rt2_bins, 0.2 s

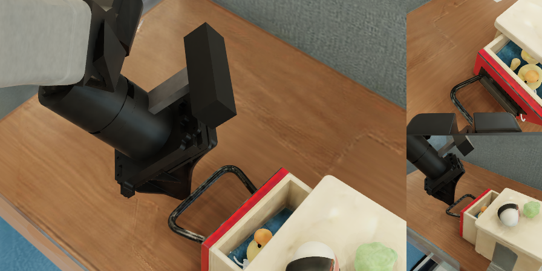R 277 64 41, 43 -47 -77, -70 -71 3, 0. Camera 23 -181 593, 47 39 -79, 64 -77 0

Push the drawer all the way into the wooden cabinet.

0 126 115 128 128 128 128 255
